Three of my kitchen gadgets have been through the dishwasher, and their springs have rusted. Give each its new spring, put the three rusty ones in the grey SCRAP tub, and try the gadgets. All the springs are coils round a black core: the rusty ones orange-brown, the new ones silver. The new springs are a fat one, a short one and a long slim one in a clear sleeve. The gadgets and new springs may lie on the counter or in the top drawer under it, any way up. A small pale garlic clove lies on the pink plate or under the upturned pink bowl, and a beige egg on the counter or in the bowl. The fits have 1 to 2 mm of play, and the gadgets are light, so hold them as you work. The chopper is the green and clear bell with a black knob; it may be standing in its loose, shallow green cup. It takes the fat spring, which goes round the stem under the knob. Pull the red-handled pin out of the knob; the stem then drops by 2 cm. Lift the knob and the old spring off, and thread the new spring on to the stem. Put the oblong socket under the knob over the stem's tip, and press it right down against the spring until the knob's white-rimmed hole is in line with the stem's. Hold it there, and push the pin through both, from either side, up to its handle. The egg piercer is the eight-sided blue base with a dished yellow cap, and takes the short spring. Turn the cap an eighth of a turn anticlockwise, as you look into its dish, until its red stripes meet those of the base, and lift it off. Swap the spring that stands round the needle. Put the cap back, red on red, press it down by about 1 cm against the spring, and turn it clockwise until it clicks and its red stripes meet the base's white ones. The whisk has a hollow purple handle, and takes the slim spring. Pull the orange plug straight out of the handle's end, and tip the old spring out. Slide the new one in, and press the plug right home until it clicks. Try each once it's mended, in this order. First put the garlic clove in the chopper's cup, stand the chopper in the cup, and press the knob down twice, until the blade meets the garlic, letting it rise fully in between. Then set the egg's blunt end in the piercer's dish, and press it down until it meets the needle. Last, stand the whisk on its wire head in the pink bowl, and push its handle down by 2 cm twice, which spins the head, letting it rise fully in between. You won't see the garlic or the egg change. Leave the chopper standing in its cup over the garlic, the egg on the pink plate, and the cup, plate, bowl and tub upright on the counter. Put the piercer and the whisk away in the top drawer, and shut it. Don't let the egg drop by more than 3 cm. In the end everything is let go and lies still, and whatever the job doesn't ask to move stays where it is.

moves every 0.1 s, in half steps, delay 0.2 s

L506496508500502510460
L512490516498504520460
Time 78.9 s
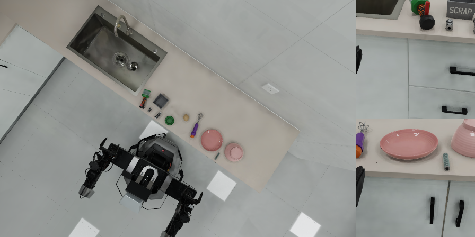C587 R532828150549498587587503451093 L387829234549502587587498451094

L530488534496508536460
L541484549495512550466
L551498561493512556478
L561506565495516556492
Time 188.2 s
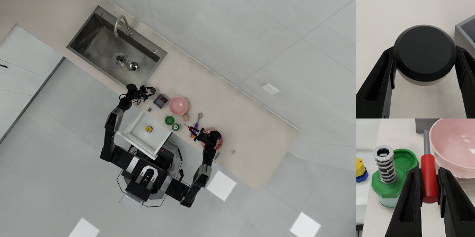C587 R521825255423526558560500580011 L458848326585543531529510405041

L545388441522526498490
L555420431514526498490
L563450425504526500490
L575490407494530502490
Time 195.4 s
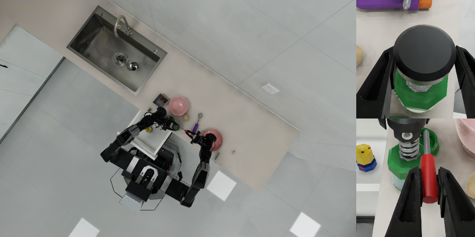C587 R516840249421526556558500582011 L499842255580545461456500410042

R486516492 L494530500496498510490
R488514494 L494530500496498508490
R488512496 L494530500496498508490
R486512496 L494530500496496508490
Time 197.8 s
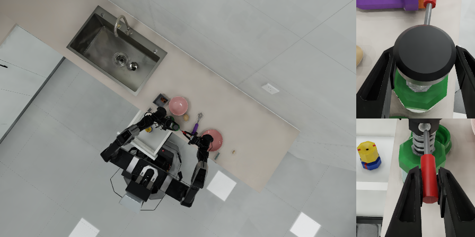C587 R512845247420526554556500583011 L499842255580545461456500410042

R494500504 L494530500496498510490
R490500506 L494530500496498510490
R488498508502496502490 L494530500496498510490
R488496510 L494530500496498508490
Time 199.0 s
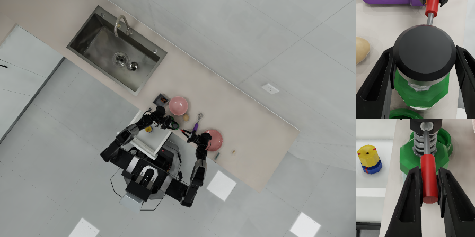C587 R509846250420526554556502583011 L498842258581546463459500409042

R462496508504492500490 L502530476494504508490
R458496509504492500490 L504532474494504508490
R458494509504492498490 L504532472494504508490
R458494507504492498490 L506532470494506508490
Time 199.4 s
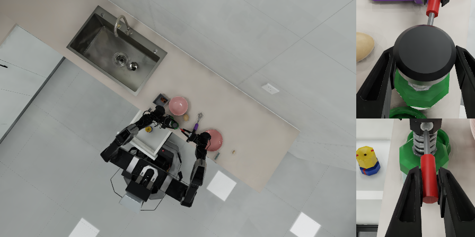C587 R509846252420526554557502582011 L498842259581546465460500408042

R458494505504492500490 L506532468494506508490
R458494503504490500490 L508530466494508506490
R460494502506490498490 L508530464494508506490
R460496502504490498490 L508530464494508506490
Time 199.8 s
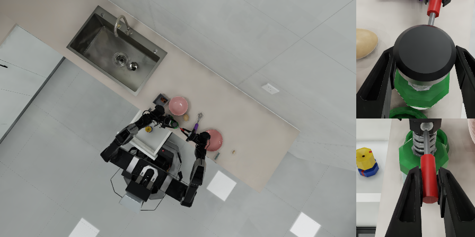C587 R508846253421526555557503582011 L497842260582547466461500408042

R460494502504490500490 L508530464494508506490
R460494502504490500490 L508530464494508506490
R460496502504490500490 L508532464494508506490
R460496502504490500490 L508532462494508506490
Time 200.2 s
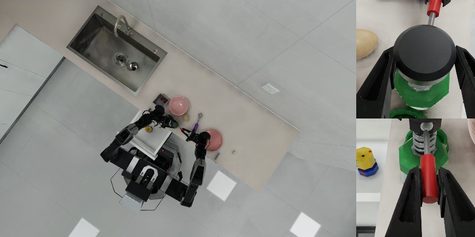C587 R508846253421526555557502582011 L497842260582547466461500408042

R460496502504490500490 L508530464494508508490
R460496500504490500490 L508530462492508508490
R460496500504490500490 L508532462492508508490
R460494500504490500490 L508532462494508506490
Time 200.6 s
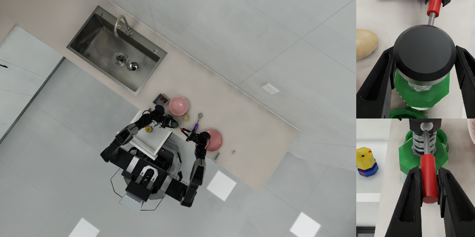C587 R508846253421526555557502582011 L497842260582547466461501408042

R460494500504490500490 L508530462494508506490
R464494500504492498490 L508530464494508506490
R466494500504492498490 L506530466492508508490
R472494498504492500490 L506530470492508508490
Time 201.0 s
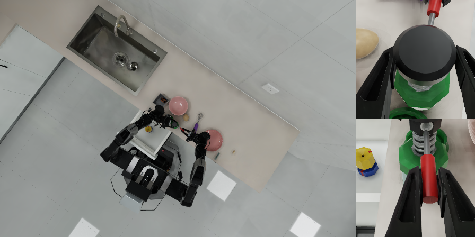C587 R508846253421526555557502582011 L497842260582547466461501408042

R478494498504492500490 L504530474494508506490
R484494498504494498490 L502530478494506506490
R488494498504494498490 L500530482494506506490
R488494500504494500490 L500530484494504508490
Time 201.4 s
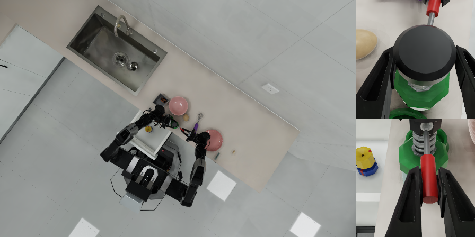C587 R508846253421527555557502582011 L497843260581547465460500408042

R494492500 L498530488494504508490
R500494498502498500490 L496530492494502508490
R498492498 L498530492494502508490
R502494498 L496530492494502508490
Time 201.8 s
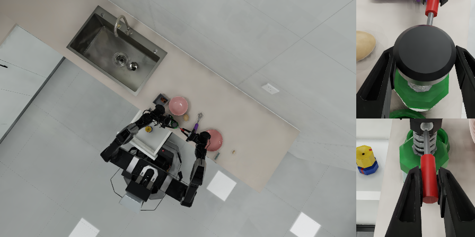C587 R508846253420527554556501583011 L497843260581546463458501409042

R504496498 L496530494494500508490
R504496498 L496530494494500508490
R504494500 L496530494494500508490
R502494500 L496530494496500508490
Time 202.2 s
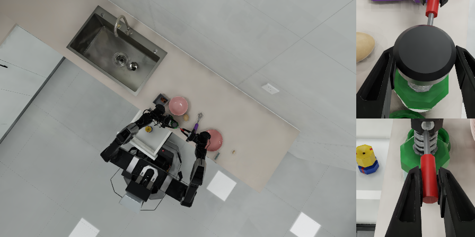C587 R508846252420527554556501583011 L497843260581546462457500410042

R502494500 L496530494496500510490
R502494500 L496530494494500510490
R502494500 L496530494494498508490
R502494500 L496530494496498508490
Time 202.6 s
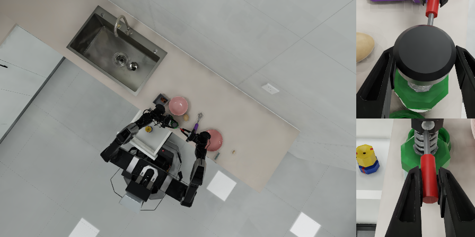C587 R508846252420527553556501583011 L497843260580546462457500410042

R502496500 L494530494496500508490
R502496500 L496530494496500510490
L496530494496500510490
L496530494494498510490
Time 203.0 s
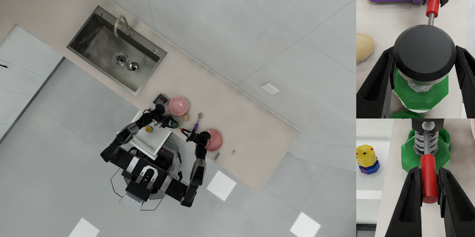C587 R508846252420527553556501583011 L497843260581545462457500410042

L496530496494498508490
L496530494496500508490
L494530494496500508490
L494530494496498510490
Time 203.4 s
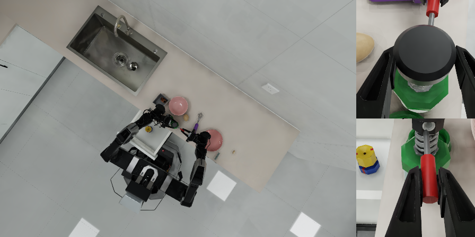C587 R508846252420527553555501583011 L497843260580545462457500410042

L494530496496498510490
L496530494496498510490
L496530494496498510490
L496530496496500508490
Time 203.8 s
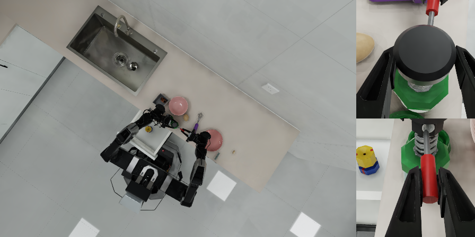C587 R508845252420526553555500583011 L497843260580546462457500410042

L494530496496500508490
L494530496494498510490
R502500502 L494530496494498510490
R502498502 L494530496496498510490
R502498502 L494530496496498510490
R502498502 L494530496496500508490
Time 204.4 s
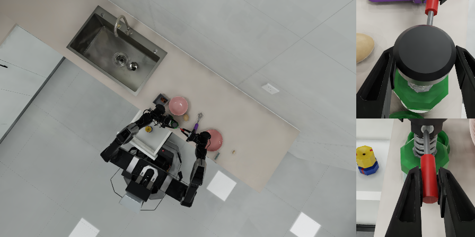C587 R508845252420526553555500583011 L497843260580546462457500410042

L494530496496500508490
R500500502 L494530496494498510490
R498502500 L494530496494498510490
R496502502 L494530496494498510490
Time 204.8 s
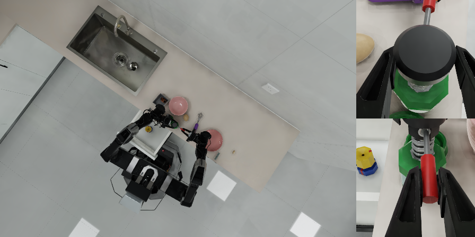C587 R509844253420526554555500583011 L497843260580546462457501410042

R494502502 L494530496494498510490
R492504504 L494530496496498510490
R490504506 L494530496496498510490
R486502508 L494530496496498508490
R484500508 L496530494494500508490
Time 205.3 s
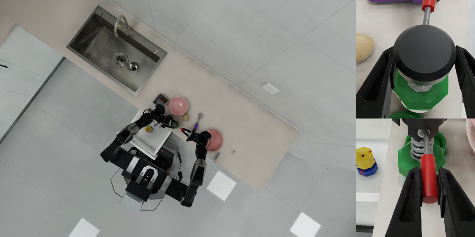C587 R509844253420526554556500583011 L497843260580546462457500410042

R482500510 L496530494494500510490
R484500510 L496530494496500510490
R490500508 L496532494496498510490
R494500504 L494532494496498510490
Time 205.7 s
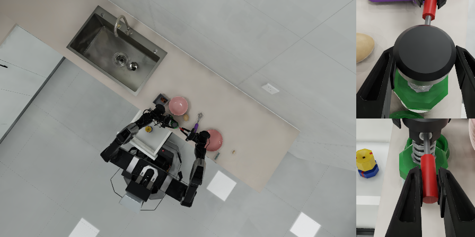C587 R507844254420526553555501583010 L497842260580546462457500410042

R496500504 L494532494496498508490
R496500504 L494530496496500508490
R496500504 L496530496494500510490
R496500504 L496530496494498510490
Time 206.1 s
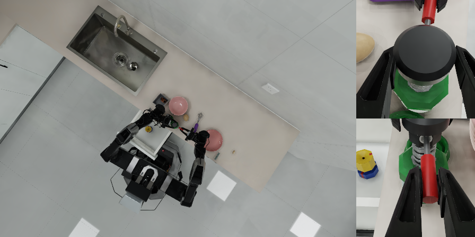C587 R506845254419526553555501583011 L497843260581545462457501410042

R496500502 L494530496494498510490
R496500502 L494530494496498508490
R496500502 L494530494496500508490
R496500502 L494530496496500510490
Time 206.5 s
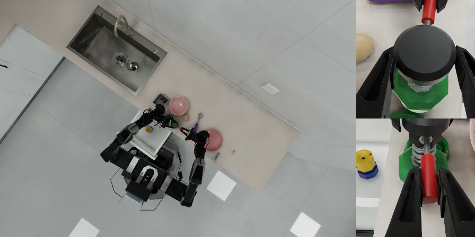C587 R506845254419526553555501583011 L497843260580545462457500410042

R498500502 L494530496494498510490
R498500502 L494530496494498510490
L494530494496500508490
L494530494496500508490
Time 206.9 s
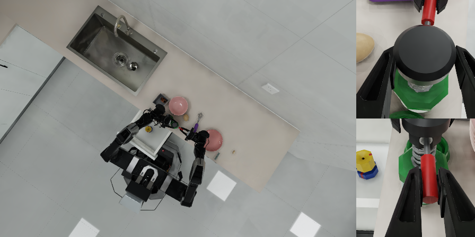C587 R506845254420526553555500583011 L497842260580546462457500410042

R496500502 L494530496494498510490
R494500504 L494530496494498510490
R490500506 L494530494496498510490
R488500508 L494530494496500510490
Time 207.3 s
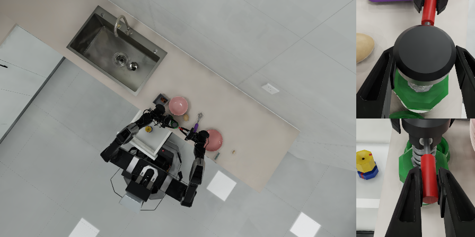C587 R505845255420526553555501583011 L497843260580545462457500410042

R486500510 L494530496496500508490
R486500510 L496530496494498508490
R490500508 L496530496494498510490
R490500508 L494530496496498510490
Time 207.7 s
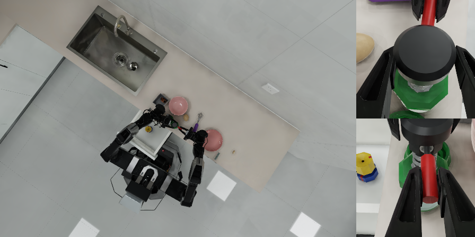C587 R503845256420526553556501583011 L497842260580546462457500410042

R488500508 L494530496496498508490
R492500506 L494530496496498508490
R494500504 L494530496496500510490
R494500504 L496530496496500510490
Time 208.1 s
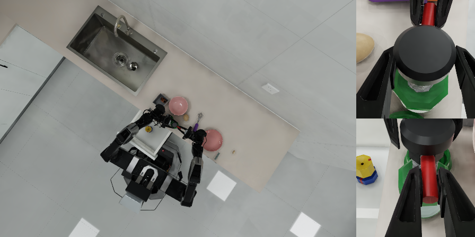C587 R501845257420526553555501583011 L497843260581545462457500410042

R496500504 L496530496494498510490
R496500504 L496530496494498508490
R496500504 L496530496496498508490
R496498502 L494530494496500508490
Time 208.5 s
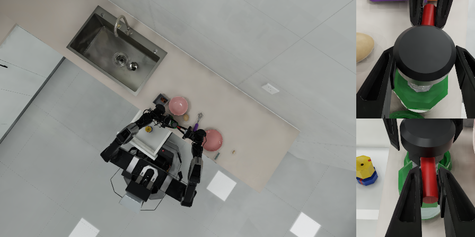C587 R501845257420526553556501583010 L497843260580546462457500410042

R496498502 L496530494496500510490
R496498502 L496530494496498510490
R496500502 L496530494496498510490
R496500502 L496530494496498508490
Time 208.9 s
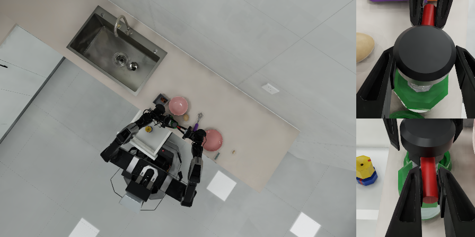C587 R501845257420526553556501583010 L497843260580546462457500410042

R496500502 L496530494496500508490
R496500502 L496530494496500510490
R496500502 L496530494496500510490
R496498502 L496530494496498508490
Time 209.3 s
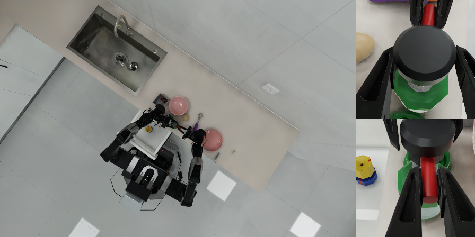C587 R501845257420526553556501583010 L497843260580545462457500410042

R496498502 L496530494494498508490
R496498502 L496530494494500510490
R496498502 L496530494496500510490
R496498502 L496530492496500508490
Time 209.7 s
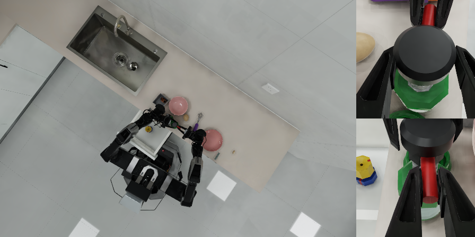C587 R501845258420526554556501583010 L497842260581546462457500410042

R496498500 L496530492496500508490
L496530492496500508490
L496530492494500510490
R496500500500500500523 L496530492494500510490
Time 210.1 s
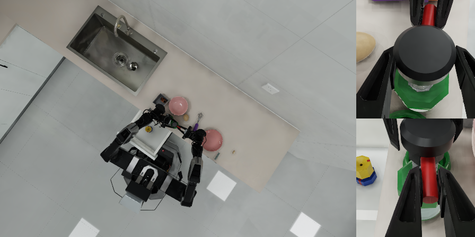C587 R501845258420526554556500583010 L497842260581546462457500410042

R496500500500500500523 L496530492496500508490
R498502498500498500517 L496530494496498508490
R504504498 L494530496496498508490
R506504498 L494530496496498510490
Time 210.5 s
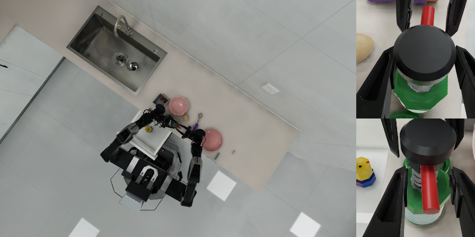C587 R500844258420526554555499583031 L497843260580545461457500410042

R506504496 L494530496496498510490
R506504496 L494530496496498510490
R516502488 L496506498496500506490
R524498484 L498484500498500504490
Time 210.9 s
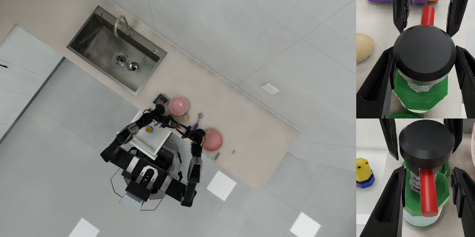C587 R500844258420526554555498583032 L497843260580545462457500410042

R550494477498506500507 L498466502500500502490
R570488469498508500507 L498456504500500498490
R600498475494522498500 L500472504
R620510485492534496500 L500492504
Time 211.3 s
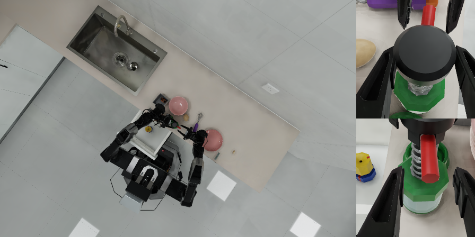C587 R505844255420527554556499583036 L497837260580546461457500410042

R634522484490542496500 L500496504
R638526482490546496500 L500496502
R638524474490546496500 L500496504
R634522466490546496500 L500494504
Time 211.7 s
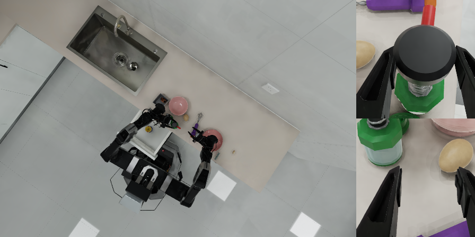C587 R527846252435532569573500568038 L497837260580546461456499410042

R635522456490546498500 L500496504
R631522450490546498500 L500496502
R627522442492548498500 L500496502
R623518436492548498500 L500496504
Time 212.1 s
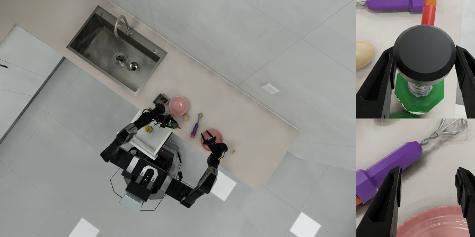C587 R557851245464540584592502539038 L497837260580546461456499410042

R619518425492546500500 L500494504
R617516421492546500500 L500496504
R611518411492548500500 L500496504
R605516407494548500500 L500496504
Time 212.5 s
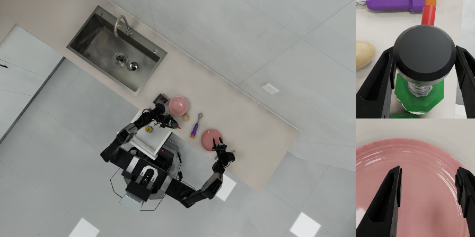C587 R577854234489544589599501511038 L497837260580546461456499410042

R597516399494548500500 L500496502
R593514395494546500500 L500496502
R575512405494540502500 L500496502
R563508415496536502500 L500496502
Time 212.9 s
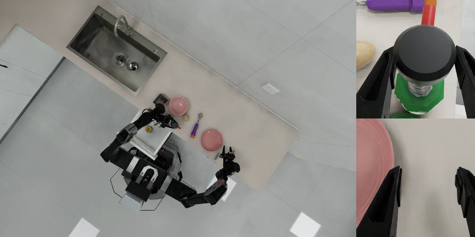C587 R597857217518548586598500479038 L497837260580546461456499410042

R541506440498524502500 L498496502
R525506458498516500500 L498496502
R510504478500508500500 L500496502
R502502488 L500496502
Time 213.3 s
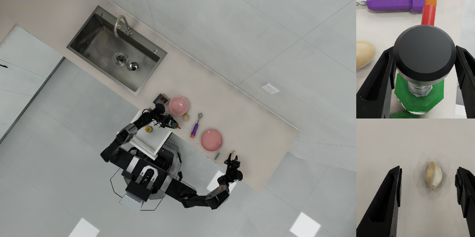C587 R608859203535550579591499459038 L497837260580546461456499410042

R502502492 L500496502
R502502494 L500496502
R502502494 L500496504
R502502494 L500496502
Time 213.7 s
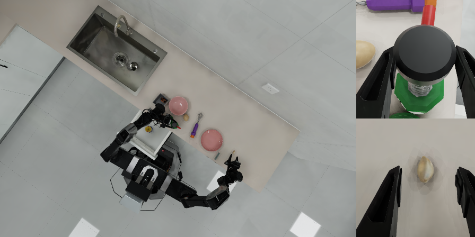C587 R609859202537550578591499458038 L497837260580546461457499410042

R502502494 L500496502
R500502494 L500496502
R500502496 L500496502
L500496502
L500496502
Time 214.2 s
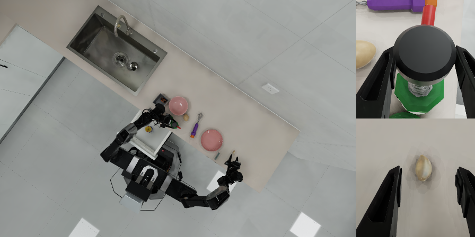C587 R609859201537550578590499457038 L497837260580546461457499410042

L500496502
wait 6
R502508506
R502518512500498500500
R506538522498496500500
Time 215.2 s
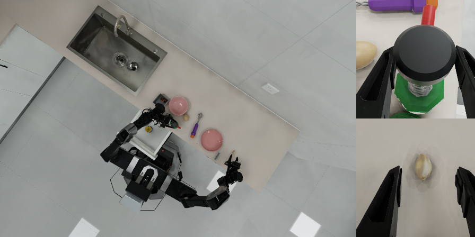C587 R609859201538550578590500457038 L497836260580546461457499410042

R508550528498494502500
R504538524
R502528520
R502524518
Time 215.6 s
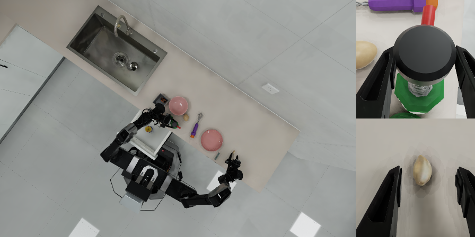C587 R611865204536550579591500458038 L497836260580546461457499410042

R502516516
R498516510
R500504508
R500498506
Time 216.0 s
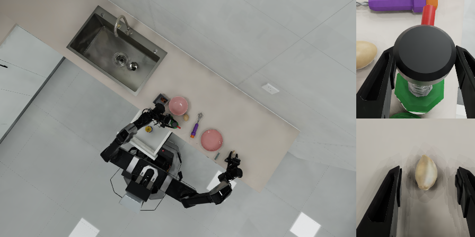C587 R611869206535550579591500459038 L497836260580546461457499410042

R500496506500500498494
R498498506500500498494
R498500506500500500488
R498502506498500500488
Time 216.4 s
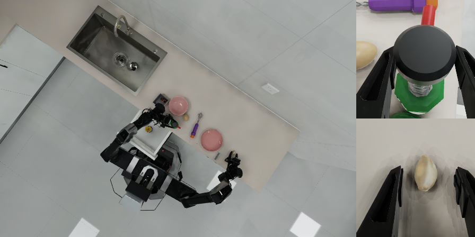C587 R612869206535550579591500459035 L497836260580546461457499410042

R498502504498498500488
R496500504500498500488
R498500504500500498489
R498500504500500500491
